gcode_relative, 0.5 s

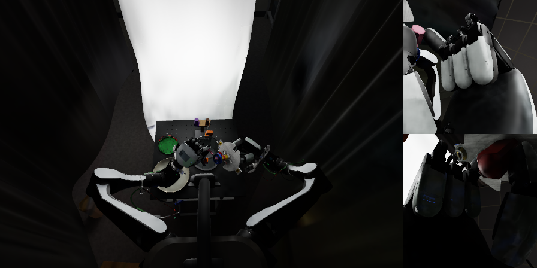R 354 -138 216, -40 80 45, -90 -43 -4, 26, tips 39 97 69, 43 48 76, 23 76 1, 39 72 -12, 53 71 -25. L 364 -24 266, 8 -95 -30, 19 -28 94, 10, tips 34 -90 73, 36 -57 80, 15 -76 10, 30 -76 -4, 44 -76 -15. Camera -127 35 1157, 54 -3 -84, -4 -100 1

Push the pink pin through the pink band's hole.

T1 G91 G1 X0.0 Y0.0 Z0.0 A0.0 B0.0 C0.0 S0.0
T2 G91 G1 X-3.5 Y-1.4 Z-0.8 A0.0 B0.0 C0.0 S0.0
